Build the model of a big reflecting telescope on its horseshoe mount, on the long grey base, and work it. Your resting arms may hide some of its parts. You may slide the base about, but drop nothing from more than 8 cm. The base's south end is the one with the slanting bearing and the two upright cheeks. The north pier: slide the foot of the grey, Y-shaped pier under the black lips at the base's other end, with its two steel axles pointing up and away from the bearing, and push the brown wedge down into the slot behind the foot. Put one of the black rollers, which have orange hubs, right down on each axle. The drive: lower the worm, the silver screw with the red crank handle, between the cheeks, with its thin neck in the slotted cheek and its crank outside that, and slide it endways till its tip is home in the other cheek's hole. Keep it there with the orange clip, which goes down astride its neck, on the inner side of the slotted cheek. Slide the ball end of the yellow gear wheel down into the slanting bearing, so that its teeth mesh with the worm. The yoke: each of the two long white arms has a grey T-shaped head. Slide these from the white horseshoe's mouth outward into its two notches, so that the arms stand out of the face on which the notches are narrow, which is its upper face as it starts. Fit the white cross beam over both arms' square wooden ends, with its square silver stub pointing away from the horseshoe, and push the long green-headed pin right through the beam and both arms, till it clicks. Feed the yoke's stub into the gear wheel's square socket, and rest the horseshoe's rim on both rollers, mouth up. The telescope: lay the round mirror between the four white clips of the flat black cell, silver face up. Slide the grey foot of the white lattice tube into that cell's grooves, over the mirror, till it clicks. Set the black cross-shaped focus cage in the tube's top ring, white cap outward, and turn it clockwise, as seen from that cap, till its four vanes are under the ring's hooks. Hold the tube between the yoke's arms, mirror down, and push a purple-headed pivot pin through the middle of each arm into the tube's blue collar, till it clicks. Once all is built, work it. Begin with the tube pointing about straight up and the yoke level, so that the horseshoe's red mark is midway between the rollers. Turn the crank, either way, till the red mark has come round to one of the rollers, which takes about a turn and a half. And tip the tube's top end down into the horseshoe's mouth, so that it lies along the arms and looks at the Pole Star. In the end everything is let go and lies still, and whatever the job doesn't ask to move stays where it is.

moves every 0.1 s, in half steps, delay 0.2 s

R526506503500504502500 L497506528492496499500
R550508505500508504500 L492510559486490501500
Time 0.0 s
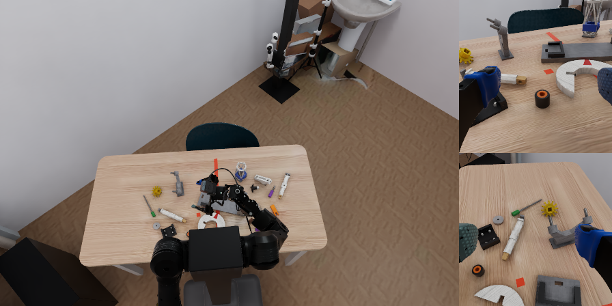C560 R462779357409538513513496599096e546770313 L450813314520494598598506480096e450766250

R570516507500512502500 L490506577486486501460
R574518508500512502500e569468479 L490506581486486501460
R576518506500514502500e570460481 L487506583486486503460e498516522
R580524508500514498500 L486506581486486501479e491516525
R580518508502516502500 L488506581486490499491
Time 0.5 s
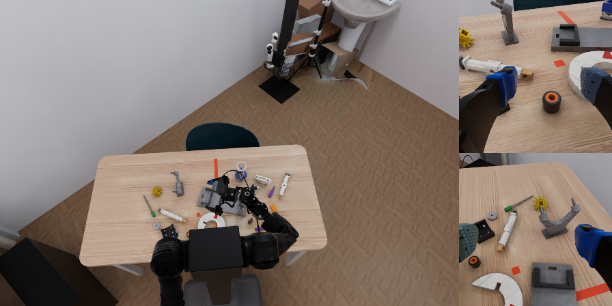C560 R476782359409534522522497598096e555767308 L447818329509513599599503490052e452768252

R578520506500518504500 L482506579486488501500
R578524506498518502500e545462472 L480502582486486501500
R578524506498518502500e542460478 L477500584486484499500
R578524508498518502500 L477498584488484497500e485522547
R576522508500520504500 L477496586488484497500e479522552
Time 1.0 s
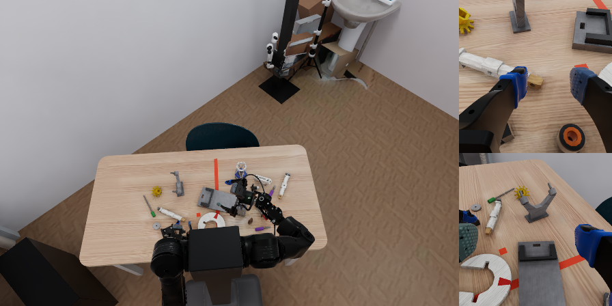C560 R494784361411529535535496593096e566759301 L444824345501532595600501499043e451772260

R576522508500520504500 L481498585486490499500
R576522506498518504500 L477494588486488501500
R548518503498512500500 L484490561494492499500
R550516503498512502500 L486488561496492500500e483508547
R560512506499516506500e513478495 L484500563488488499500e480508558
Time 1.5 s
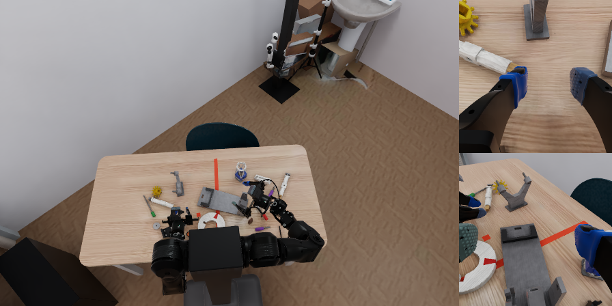C560 R511789363416526548549497587096e572753297 L440825362491545589600500510043e449776272

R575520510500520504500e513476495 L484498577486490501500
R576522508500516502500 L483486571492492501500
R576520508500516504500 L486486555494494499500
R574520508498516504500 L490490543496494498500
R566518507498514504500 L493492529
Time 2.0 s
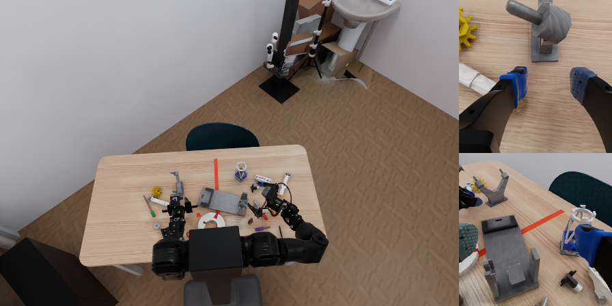C560 R527791365422520559560499580096e574749296 L437827373486556581598500517043e447778283

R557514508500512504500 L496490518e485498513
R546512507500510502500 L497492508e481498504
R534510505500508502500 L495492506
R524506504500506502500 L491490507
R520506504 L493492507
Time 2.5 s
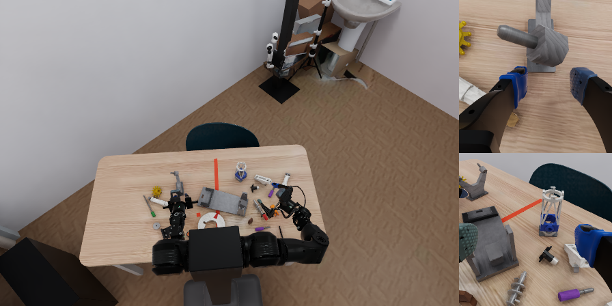C560 R541794366427520565567500575096e574749295 L437828375485558580598498519043e446778287

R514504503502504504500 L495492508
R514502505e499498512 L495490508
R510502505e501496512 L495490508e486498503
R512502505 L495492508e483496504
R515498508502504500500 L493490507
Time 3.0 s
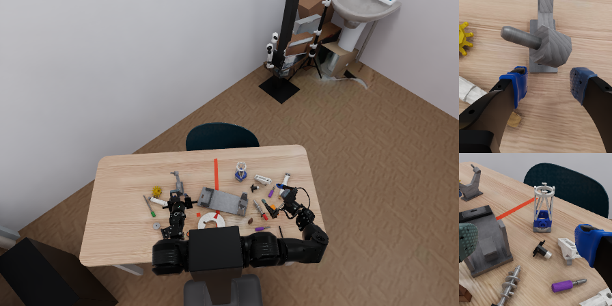C560 R544796366428519567568502573096e574749296 L437828375485558580598498520043e445777287

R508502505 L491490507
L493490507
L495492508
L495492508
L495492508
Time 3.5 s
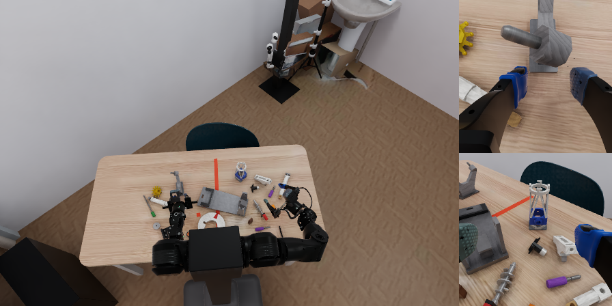C560 R547795367429519568569501572096e574749297 L437828375485558580598498519043e444777288

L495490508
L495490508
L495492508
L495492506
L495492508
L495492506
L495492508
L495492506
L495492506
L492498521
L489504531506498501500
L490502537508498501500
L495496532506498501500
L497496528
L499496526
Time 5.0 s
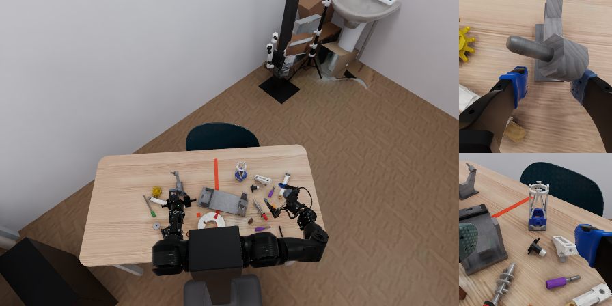C560 R547796367429519568570501572096e574749297 L434830379484557581598499521043e444777292

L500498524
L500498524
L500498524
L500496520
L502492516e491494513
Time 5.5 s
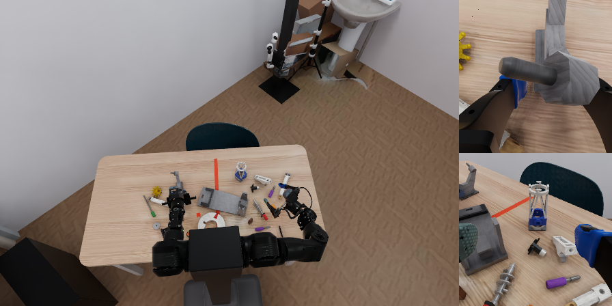C560 R547795367429519568570501572096e574749297 L434832382483557581598499521043e444776297

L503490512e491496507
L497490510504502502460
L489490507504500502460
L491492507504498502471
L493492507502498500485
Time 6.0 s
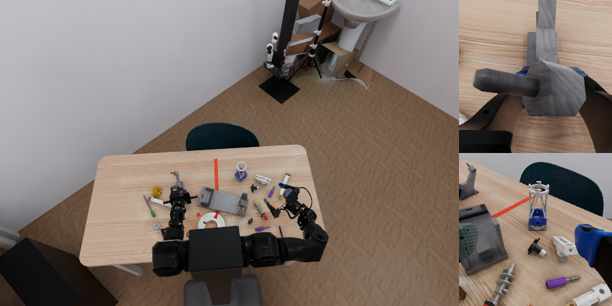C560 R547795367429519568570501572096e574749297 L435832384485556581598498520016e443775299

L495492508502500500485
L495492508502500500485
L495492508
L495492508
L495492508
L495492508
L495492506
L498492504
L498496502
